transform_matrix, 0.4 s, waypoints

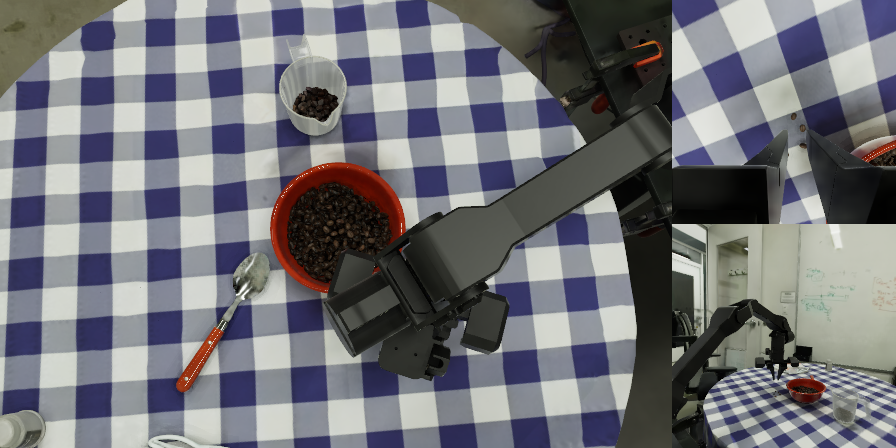R 472 104 65, 6 8 -99, 81 -59 0, 15. Camera 580 165 903, -7 -22 -97, -95 32 0
matrix: 0.590 0.805 0.060 0.472 0.801 -0.593 0.083 0.104 0.103 -0.001 -0.995 0.065; gripper: 0.015

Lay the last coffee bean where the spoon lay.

matrix: 0.756 0.598 0.267 0.412 0.567 -0.802 0.191 0.089 0.328 0.007 -0.945 0.136; gripper: 0.050
